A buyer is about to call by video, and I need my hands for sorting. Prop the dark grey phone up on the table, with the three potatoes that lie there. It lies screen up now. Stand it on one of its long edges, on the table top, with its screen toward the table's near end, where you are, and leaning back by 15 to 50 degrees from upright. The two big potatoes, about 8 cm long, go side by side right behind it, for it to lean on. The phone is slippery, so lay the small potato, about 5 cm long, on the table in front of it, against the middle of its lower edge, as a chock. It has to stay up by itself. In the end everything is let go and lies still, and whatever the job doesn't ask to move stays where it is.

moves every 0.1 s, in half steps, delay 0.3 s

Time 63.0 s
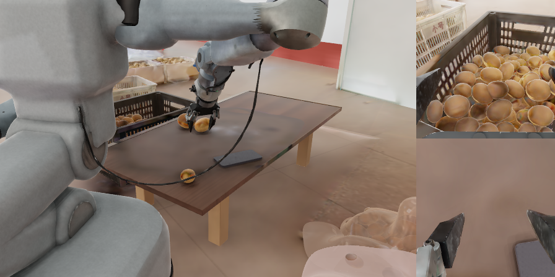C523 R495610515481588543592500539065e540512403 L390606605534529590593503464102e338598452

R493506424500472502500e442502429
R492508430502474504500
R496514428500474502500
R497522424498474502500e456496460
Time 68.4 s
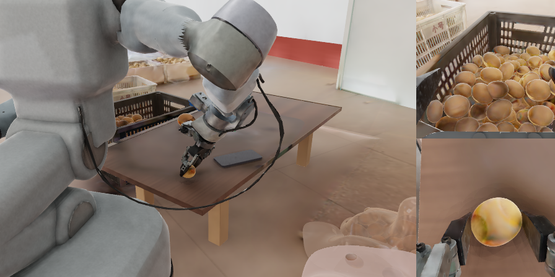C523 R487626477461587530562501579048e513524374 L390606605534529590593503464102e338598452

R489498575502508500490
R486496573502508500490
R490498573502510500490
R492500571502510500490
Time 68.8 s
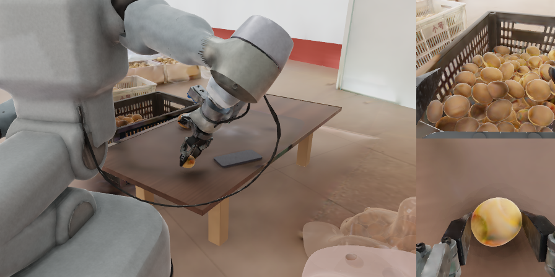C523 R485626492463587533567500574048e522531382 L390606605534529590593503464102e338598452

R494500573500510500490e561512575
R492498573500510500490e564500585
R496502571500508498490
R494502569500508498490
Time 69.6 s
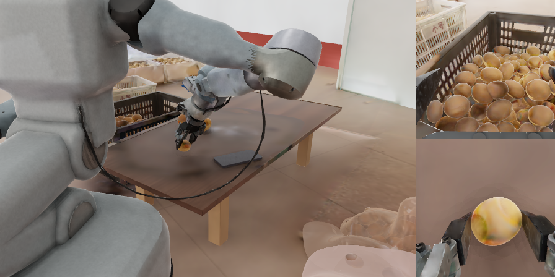C523 R481625520468586539578501562048e543535412 L390606605534529590593503464102e338598452

R501498580500510498490
R502500588500512498490e519492605
R502500596502514496490e516494611
R501500602502514496490e512496615
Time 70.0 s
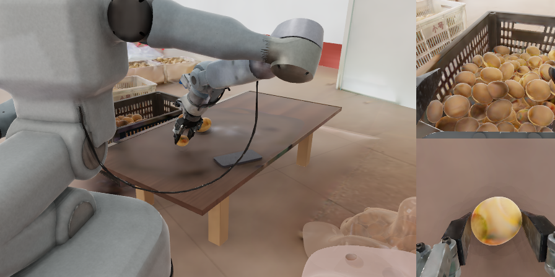C523 R479625530470587540581501559048e549532427 L390606605534529590593503464102e338598452

R503498602501514494490e506496612
R504496596501512494490e501498600
R503496580502510496490
R501502562500510498490
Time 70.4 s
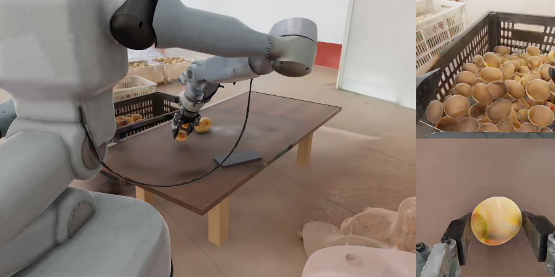C523 R477626547474587542586502550048e551533445 L390606605534529590593503464102e338598452

R502502542500506498490
R503506534502504498490
R503510530500506500490
R500510528e495486537
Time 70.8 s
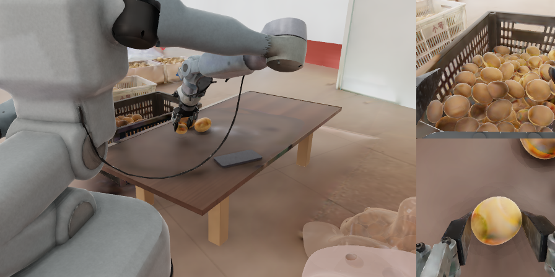C523 R476625559477587544589500545048e550534459 L390606605534529590593503464102e338598452

R502506522e499476534
R507508515
R505512508
R503516506
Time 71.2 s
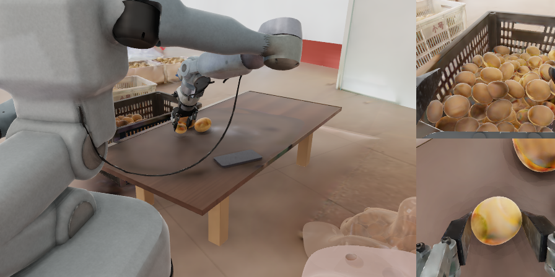C523 R475627564478587544590501543048e549534465 L390606605534529590593503464102e338598452

R500516504e498482520
R500514502e498476522
R504510504
R506506503
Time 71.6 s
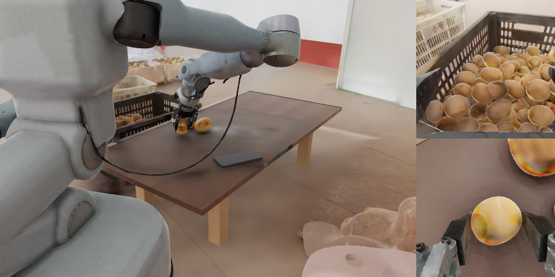C523 R475630565478587545590501543048e549532468 L390606605534529590593503464102e338598452

R504502502
R504500502
R504502502
R504502502
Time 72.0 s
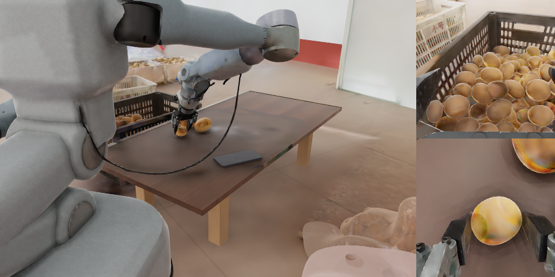C523 R475631565478587545590501543048e548530470 L390606605534529590593503464102e338598452

R504500502
R504500502
R504500502
R502502502
R503500506
R505498508
R505500508
R502500504e499478516
Re499480514
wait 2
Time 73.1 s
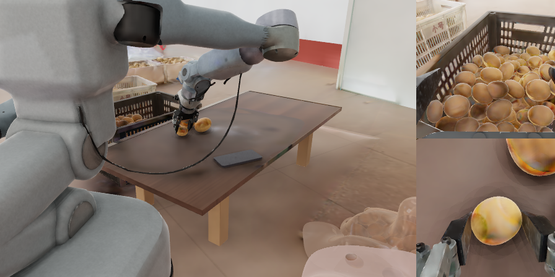C523 R476631567478587545590501543048e548529471 L390606605534529590593503464102e338598452

hold
hold
hold
hold
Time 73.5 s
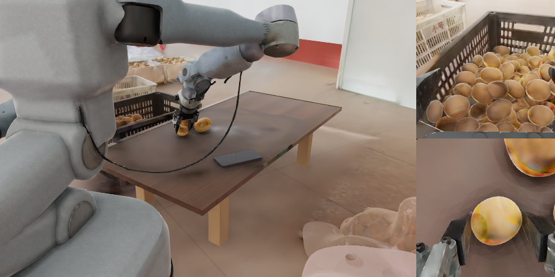C523 R477631567479587545590500543048e548527472 L390606605534529590593503464102e338598452

R498500498500502500528
R498500498500502500528
R499484490500500500526
R505470484500498500509e507468485
R528464471500488496500e513454467
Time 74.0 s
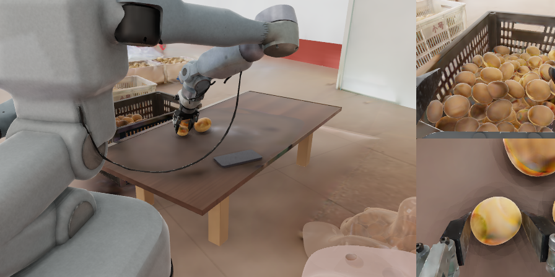C523 R477631567479587545591500542067e548526471 L390606605534529590593503464102e338598452

R543466462499478494500
R556480457497472492500
R558488457497466492500
R563492460497464490500
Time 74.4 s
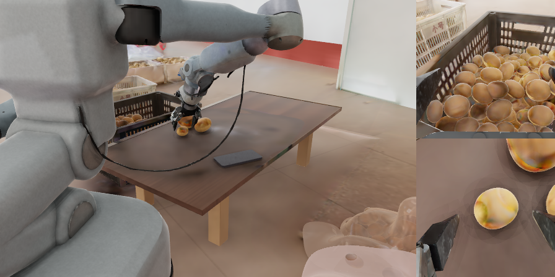C523 R481625561477588542586498551075e550521466 L390606605534529590593503464102e338598452

R567494464497466490500
R563494464499466492500
R563494464499466490500e501476470
R561494465497466490500e500478478
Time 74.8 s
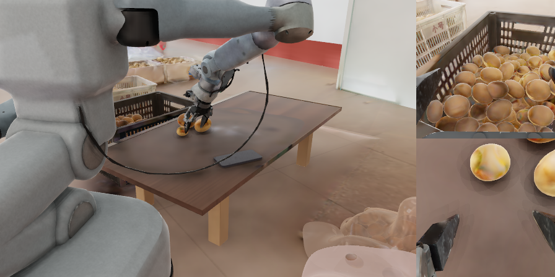C523 R490624552472590534571496570075e552516457 L390606605534529590593503464102e338598452

R559492469497464490500
R561494469497464490500
R559494467497466490500
R559494467499466492500
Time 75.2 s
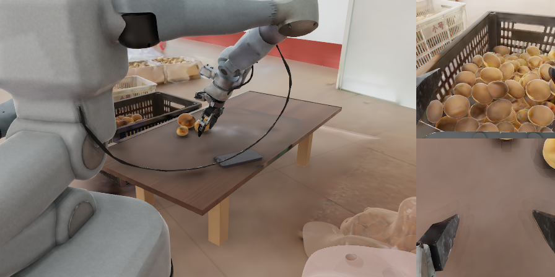C523 R502623543470593522545493589075e552512450 L390606605534529590593503464102e338598452

R559496467499464492500
R559496467497464490500
R557494465497466490500
R557494465497466492500e500512478
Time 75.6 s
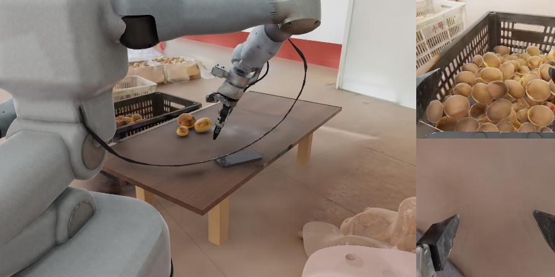C523 R513622535471595512518493598075e552511447 L390606605534529590593503464102e338598452

R559494465497464492500e500514478
R557496467499464492500
R551496467499470492500
R534496479500482496500
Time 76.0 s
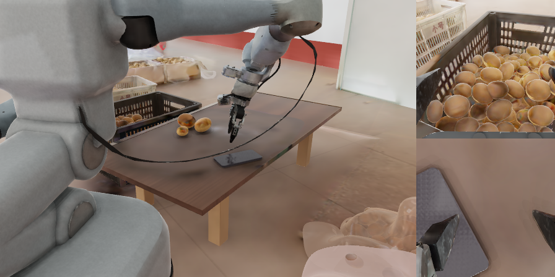C523 R523622527475597503493495600075e552511444 L390606605534529590593503464102e338598452

R527496486500484498500
R529496483500484496500
R527498484500486496500
R517498488500490498500
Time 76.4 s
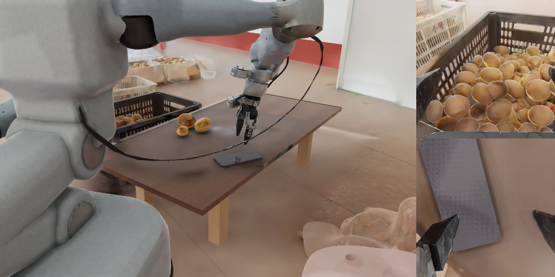C523 R532621522480598497472497596075e552513441 L390606605534529590593503464102e338598452

R515498491500492498500
R515498493500494498500
R513498493500494498500
R513498493500494498500
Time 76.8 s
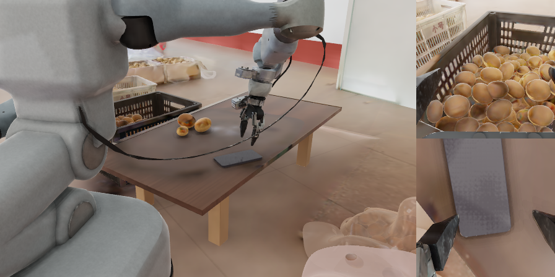C523 R537621518483598494462499592075e552513440 L390606605534529590593503464102e338598452

R510498495
R508498495502496500500
R510498495502494500500
R504500498
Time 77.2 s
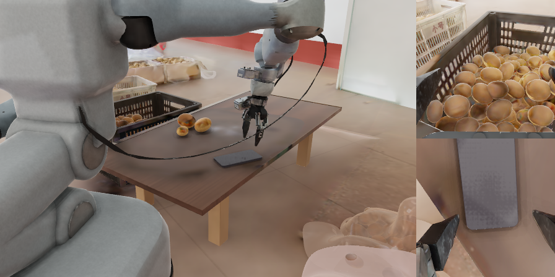C523 R539620517485599493458500591075e552513439 L390606605534529590593503464102e338598452

hold
hold
hold
R494520501500502500512
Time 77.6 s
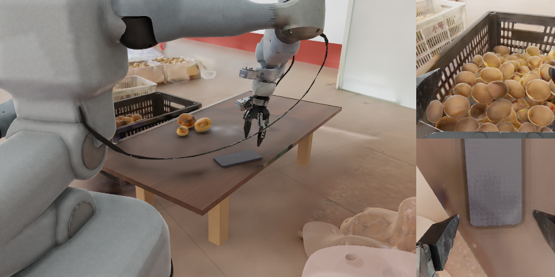C523 R540620516485599493455500590075e552513438 L390606605534529590593503464102e338598452

R490536499500502500512
R492532495498500500509
R494526495
R496526498
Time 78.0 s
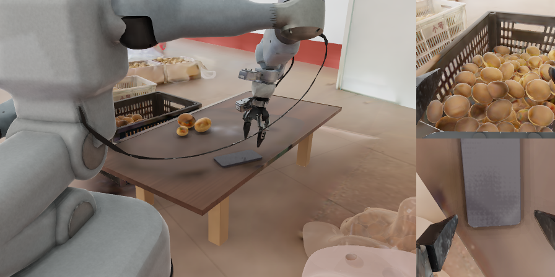C523 R539624516485599493456499590085e552513439 L390606605534529590593503464102e338598452

R496526496
R498518498
R498516498
R498516500
